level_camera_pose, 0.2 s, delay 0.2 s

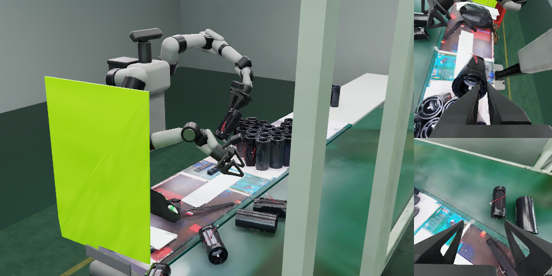R 131 685 1526, 80 59 -9, -12 2 -99, 82. L 110 555 1885, -53 71 -47, -81 -24 54, 14. Camera 828, 0 34 94, 100 0 0
R533671631580559491488502401082 L528639721447571453419476554014

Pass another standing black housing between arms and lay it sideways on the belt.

R535674649590543511512502401083 L528639721448571453419476554000
